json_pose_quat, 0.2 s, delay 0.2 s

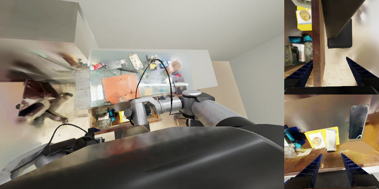R 84 -36 -41, -9 2 -100, -13 -99 -1, 67. L -20 237 -49, -9 -41 -91, -100 0 10, 103. Camera 136 10 628, 18 -20 -96, -16 -97 17
{"right": {"position": [0.084, -0.036, -0.041], "rotation": [0.006, -0.997, 0.065, 0.043], "gripper": 0.067}, "left": {"position": [-0.020, 0.237, -0.049], "rotation": [0.180, 0.698, -0.684, 0.113], "gripper": 0.103}}

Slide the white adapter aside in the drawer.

{"right": {"position": [0.064, -0.033, -0.078], "rotation": [0.003, -0.996, 0.073, 0.041], "gripper": 0.062}, "left": {"position": [-0.002, 0.234, -0.008], "rotation": [0.182, 0.699, -0.683, 0.111]}}
